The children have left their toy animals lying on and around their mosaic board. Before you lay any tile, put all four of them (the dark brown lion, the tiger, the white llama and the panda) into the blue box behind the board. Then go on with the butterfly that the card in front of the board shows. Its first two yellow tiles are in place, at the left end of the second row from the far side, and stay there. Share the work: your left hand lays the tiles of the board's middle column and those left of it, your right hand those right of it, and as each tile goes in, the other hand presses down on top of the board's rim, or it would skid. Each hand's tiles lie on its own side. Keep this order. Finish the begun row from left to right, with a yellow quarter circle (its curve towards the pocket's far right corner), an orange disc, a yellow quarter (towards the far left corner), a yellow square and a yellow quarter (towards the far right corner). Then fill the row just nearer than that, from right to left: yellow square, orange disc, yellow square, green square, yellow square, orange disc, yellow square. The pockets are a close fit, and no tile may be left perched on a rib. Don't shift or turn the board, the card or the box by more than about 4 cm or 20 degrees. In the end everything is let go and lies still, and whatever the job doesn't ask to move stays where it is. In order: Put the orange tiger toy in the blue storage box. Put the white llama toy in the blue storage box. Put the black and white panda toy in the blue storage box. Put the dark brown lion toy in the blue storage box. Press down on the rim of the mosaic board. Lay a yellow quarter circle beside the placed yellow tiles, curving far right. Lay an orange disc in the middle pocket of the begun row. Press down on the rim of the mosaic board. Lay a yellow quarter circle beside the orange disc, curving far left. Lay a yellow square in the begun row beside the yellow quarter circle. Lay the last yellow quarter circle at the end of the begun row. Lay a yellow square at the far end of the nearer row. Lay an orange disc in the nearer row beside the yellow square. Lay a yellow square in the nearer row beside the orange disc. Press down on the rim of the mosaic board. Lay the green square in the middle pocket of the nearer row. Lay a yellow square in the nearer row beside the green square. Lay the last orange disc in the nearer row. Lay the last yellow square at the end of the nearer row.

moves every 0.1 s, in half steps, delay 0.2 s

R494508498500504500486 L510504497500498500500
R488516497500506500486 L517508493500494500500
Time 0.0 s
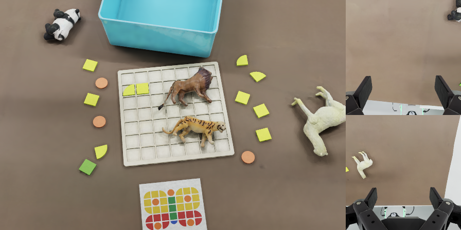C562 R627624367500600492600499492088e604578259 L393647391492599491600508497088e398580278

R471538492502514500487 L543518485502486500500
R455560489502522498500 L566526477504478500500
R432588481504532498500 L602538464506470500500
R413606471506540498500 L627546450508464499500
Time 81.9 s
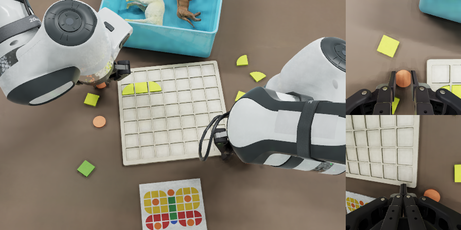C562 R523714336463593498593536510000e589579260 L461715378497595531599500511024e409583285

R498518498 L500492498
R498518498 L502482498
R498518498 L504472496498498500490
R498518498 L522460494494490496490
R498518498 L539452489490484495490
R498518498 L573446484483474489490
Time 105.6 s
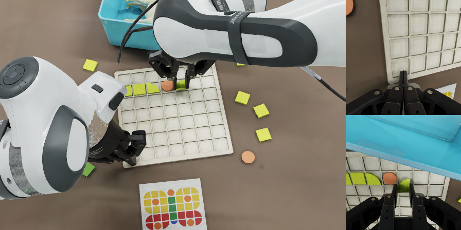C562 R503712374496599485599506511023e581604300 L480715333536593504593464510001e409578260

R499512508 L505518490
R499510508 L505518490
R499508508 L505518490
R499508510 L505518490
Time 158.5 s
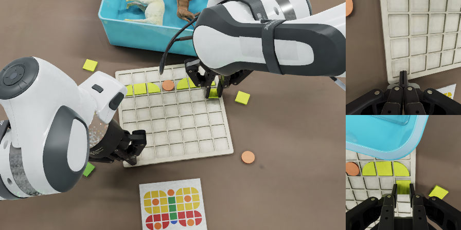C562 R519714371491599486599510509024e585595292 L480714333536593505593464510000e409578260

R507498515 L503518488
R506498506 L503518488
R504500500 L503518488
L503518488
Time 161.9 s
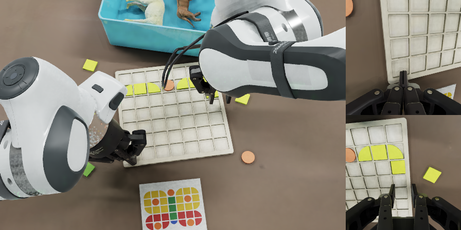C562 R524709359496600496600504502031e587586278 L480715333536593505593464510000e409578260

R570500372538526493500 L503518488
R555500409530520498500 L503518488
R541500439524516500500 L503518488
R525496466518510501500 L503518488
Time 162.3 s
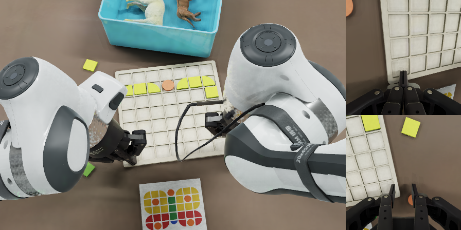C562 R532712340502599511600498492031e589579260 L480715333536593505593464510000e409578260

R515492483512508503500 L503518488
R507488491510506503500 L503518488
R506482496510506503500 L503518488
R506482496510506503500 L503518488
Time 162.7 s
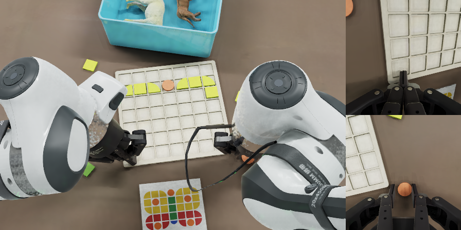C562 R535715337504599515599498490031e589578255 L480715333536593505593464510000e409578260

R506482496508506503500 L503518488
R506482496508506503500 L503518488
R506482496508506503500 L503518488
R508482495506504502500 L503518488
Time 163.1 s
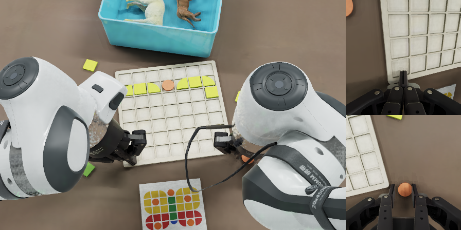C562 R534714337503599516599499489031e589578254 L480715333536593505593464510000e409578260

R506486496 L503518488
R502492496 L503518488
R498498496 L503518488
R496502496 L503518488
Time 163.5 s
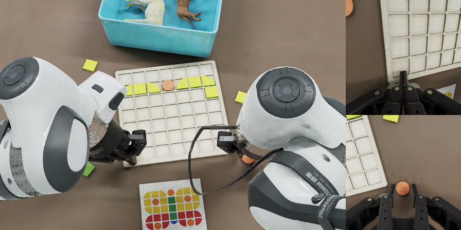C562 R536712336503598519599500487031e590577251 L480715333536593505593464510000e409578260

R494506498 L503518488
R496506500 L503518488
R496506500 L503518488
R496506500 L503518488
R496506500 L503518488
R496506500 L503518488
R496506500 L503518488
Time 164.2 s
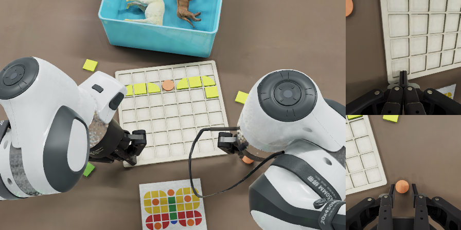C562 R536712336503598520599500487031e590577250 L480715333536593505593464510000e409578260

R496504502 L503518488
R496508502 L503518488
R496508502 L503518488
R496510504 L503518488
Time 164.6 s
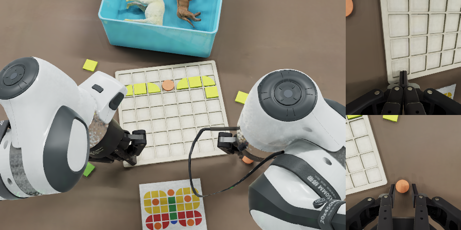C562 R536712336503598519599500487031e590577250 L480715333536593505593464510000e409578260

R496512504 L503518488
R496512506 L503518488
R495514508 L503518488
R495514510 L503518488
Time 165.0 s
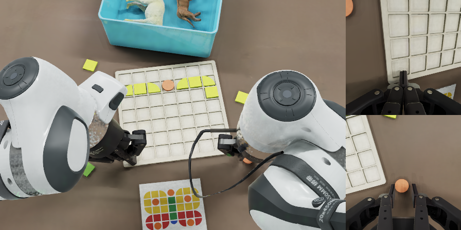C562 R536713335503598518599499487031e590577251 L480715333536593505593464510000e409578260

R495512512 L503518488
R497510512 L503518488
R497506514 L503518488
R497502514 L503518488
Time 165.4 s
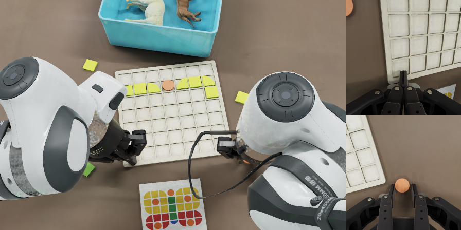C562 R535715334502599517599500487031e590578252 L480715333536593505593464510000e409578260

R499500514 L503518488
R499500514 L503518488
R499500512 L503518488
R499502510 L503518488
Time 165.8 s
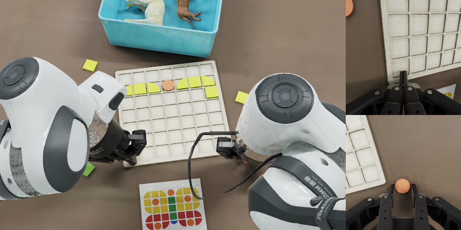C562 R535715335503598518599500487031e590578253 L480715333536593505593464510000e409578260

R501502508 L503518488
R500500506 L503518488
L503518488
L503518488
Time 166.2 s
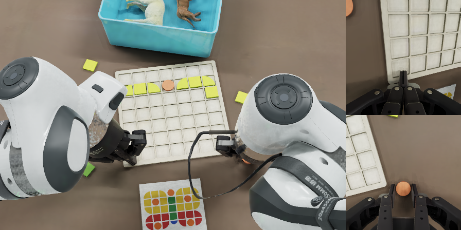C562 R535716336503598518599500487031e589578254 L480715333536593505593464510000e409578260

L503518488
L503518488
L503518488
L503518488
R500500498500500500469 L503518488
R502502498500500500469 L503518488
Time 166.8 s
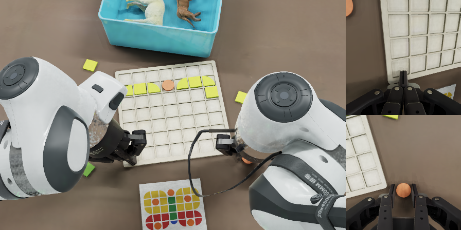C562 R535716336502598518599500487031e589578254 L480715333536593505593464510000e409578260

R502500500500500500470 L503518488
R502500500500500500476 L503518488
R502496498500500500476 L503518488
R502494498500500500476 L503518488
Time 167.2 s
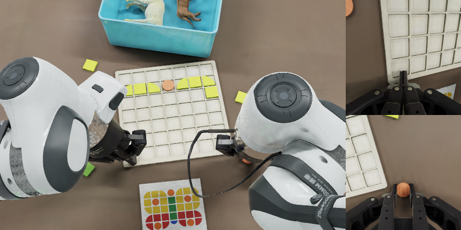C562 R535716336502598518599500487024e589578254 L480715333536593505593464510000e409578260

R500484500 L503518488
R500474500 L503518488
R493462511498506502490 L503518488
R485452519494510504490 L503518488
R471448540487520507490 L503518488
R458446557481528510490 L503518488
R438456585471538512490 L503518488
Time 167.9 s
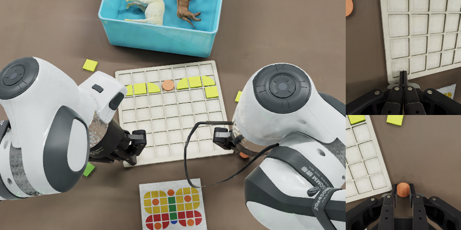C562 R533712340501598518598502482024e589578256 L480715333536593505593464510000e409578260

R420474606463546517490 L503518488
R407498618457552517490 L503518488
R401518622455552518490 L503518488
R408534605459546515490 L503518488
